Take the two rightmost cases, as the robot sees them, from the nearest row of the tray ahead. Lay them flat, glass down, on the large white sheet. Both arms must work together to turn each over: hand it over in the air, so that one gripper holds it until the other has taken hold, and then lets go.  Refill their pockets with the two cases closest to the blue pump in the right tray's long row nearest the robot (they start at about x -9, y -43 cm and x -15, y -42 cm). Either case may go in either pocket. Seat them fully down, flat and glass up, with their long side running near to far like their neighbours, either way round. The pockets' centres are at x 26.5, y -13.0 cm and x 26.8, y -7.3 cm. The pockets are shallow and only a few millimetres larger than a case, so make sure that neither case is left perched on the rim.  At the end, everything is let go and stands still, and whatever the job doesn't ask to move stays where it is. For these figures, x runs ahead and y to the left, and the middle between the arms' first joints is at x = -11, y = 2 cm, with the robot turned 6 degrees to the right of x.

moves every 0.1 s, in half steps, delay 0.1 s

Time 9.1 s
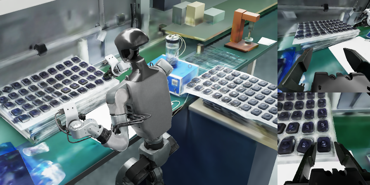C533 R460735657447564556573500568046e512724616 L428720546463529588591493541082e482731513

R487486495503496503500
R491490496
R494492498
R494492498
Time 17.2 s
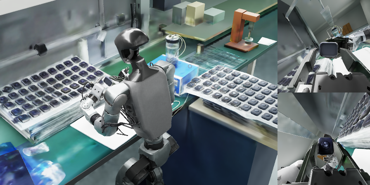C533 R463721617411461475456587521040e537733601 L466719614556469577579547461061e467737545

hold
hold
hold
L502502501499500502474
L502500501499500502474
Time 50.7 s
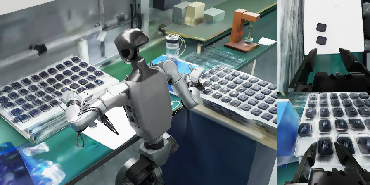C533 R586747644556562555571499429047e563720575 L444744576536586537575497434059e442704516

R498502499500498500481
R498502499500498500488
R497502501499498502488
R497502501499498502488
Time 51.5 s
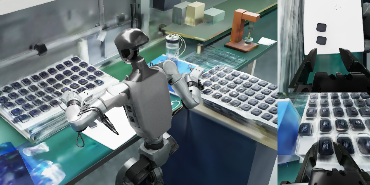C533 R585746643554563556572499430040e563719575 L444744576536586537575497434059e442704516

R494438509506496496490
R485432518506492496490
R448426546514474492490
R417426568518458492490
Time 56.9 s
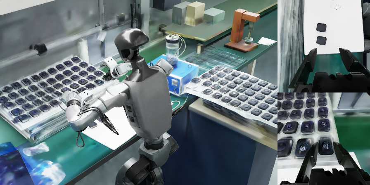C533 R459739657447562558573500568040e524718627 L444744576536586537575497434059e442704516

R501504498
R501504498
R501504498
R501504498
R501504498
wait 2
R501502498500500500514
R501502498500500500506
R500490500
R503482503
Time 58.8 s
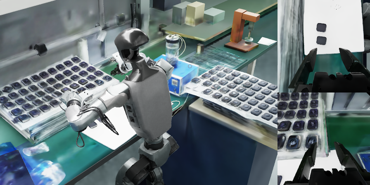C533 R472733662447562558573498569046e534715629 L444744576536586537575497434059e442704516

R544460537514502518500
R529462531513502516500
R510464523512502513500
R505468519510502508500
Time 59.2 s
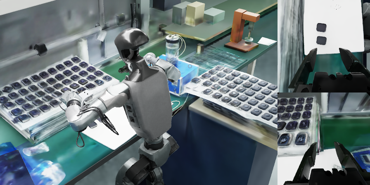C533 R481732666443556560572500569046e545714627 L444744576536586537575497434059e442704516

R499472514508502507500
R499474513507502505500
R499476513507504505500
R499476513507504505500
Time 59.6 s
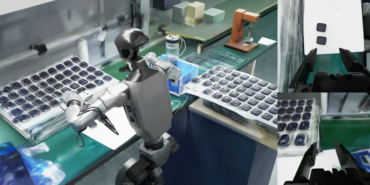C533 R481731667442555560572500569046e546714627 L444744576536586537575497434059e442704516

R499484508505502504500
R499488504
R499492504
R499496502
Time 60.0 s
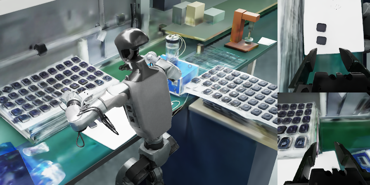C533 R481729668442553562573500569046e546713627 L444744576536586537575497434059e442704516

hold
hold
hold
hold
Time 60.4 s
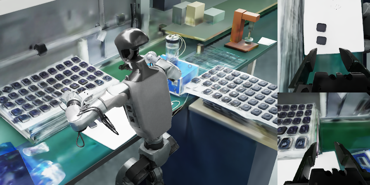C533 R481728668442552562573500569046e546713627 L444744576536586537575497434059e442704516

hold
hold
hold
hold
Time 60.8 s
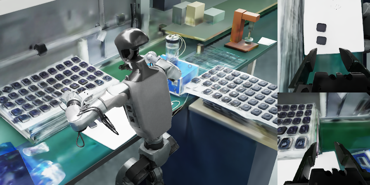C533 R481728668442552562573500569046e546713627 L444744576536586537575497434059e442704516

hold
hold
hold
hold
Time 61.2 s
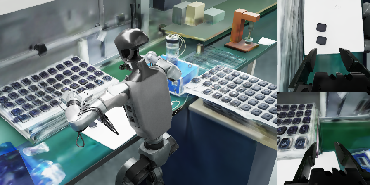C533 R481728668442552562573500569046e546713627 L444744576536586537575497434059e442704516

hold
hold
hold
hold
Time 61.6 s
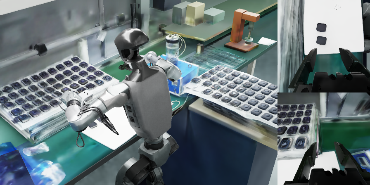C533 R481728668442552562573500569046e546713627 L444744576536586537575497434059e442704516

done
